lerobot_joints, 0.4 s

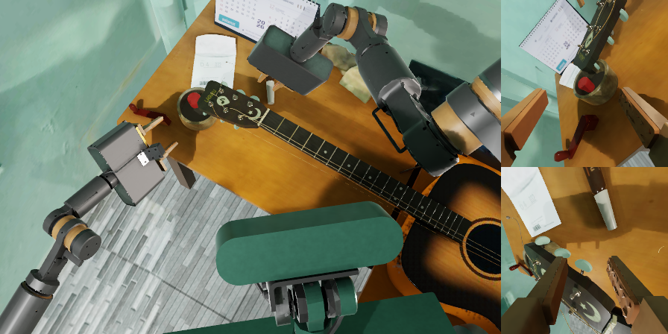R joints 42 117 55 39 65 56 22, 594 -54 119, 12 32 -94, -51 -79 -34, 28. L joints -127 -74 127 -115 -23 32 58, 516 178 104, 64 -70 -32, -68 -31 -67, 54. Camera 127 55 1089, 28 -4 -96, -15 -99 0
{"right_j1.pos": 42.4, "right_j2.pos": 117.3, "right_j3.pos": 54.6, "right_j4.pos": 39.5, "right_j5.pos": 65.4, "right_j6.pos": 55.6, "right_j7.pos": 21.6, "right_grip.pos": 39, "left_j1.pos": -126.7, "left_j2.pos": -74.4, "left_j3.pos": 126.9, "left_j4.pos": -114.8, "left_j5.pos": -23.2, "left_j6.pos": 32.0, "left_j7.pos": 57.6, "left_grip.pos": 75}

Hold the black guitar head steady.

{"right_j1.pos": 39.5, "right_j2.pos": 114.2, "right_j3.pos": 54.0, "right_j4.pos": 31.2, "right_j5.pos": 64.7, "right_j6.pos": 63.0, "right_j7.pos": 31.5, "right_grip.pos": 39, "left_j1.pos": -114.0, "left_j2.pos": -90.4, "left_j3.pos": 133.9, "left_j4.pos": -112.6, "left_j5.pos": 5.4, "left_j6.pos": 20.4, "left_j7.pos": 74.2, "left_grip.pos": 75}
